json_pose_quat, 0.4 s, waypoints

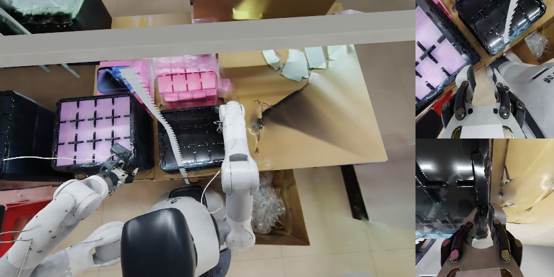R 463 -243 125, -4 7 -100, 5 -100 -7, 18. L 275 162 373, 43 -29 -85, -56 -83 0, 39. Camera 180 -138 1145, 24 -1 -97, -7 -100 0
{"right": {"position": [0.463, -0.243, 0.125], "rotation": [0.034, -0.999, -0.025, 0.019], "gripper": 0.018}, "left": {"position": [0.275, 0.162, 0.373], "rotation": [0.080, 0.920, -0.284, 0.257], "gripper": 0.039}}

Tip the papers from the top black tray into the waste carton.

{"right": {"position": [0.463, -0.239, 0.119], "rotation": [0.038, -0.999, -0.025, 0.020], "gripper": 0.001}, "left": {"position": [0.275, 0.162, 0.372], "rotation": [0.077, 0.920, -0.284, 0.259]}}
